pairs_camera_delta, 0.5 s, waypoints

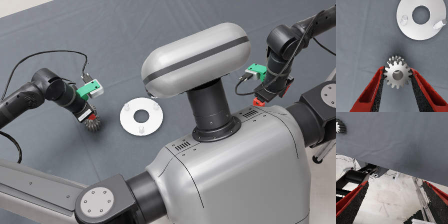R 287 -23 1167, 3 60 80, 74 -56 38, 98. L -240 -1 1255, 27 29 92, 59 70 -39, 42. Camera 1188, 0 -48 -88

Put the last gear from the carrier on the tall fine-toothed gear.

L: position x=-3 y=+3 z=+0 rotation rx=+0.1 ry=+0.3 rz=-0.3 grip=-42
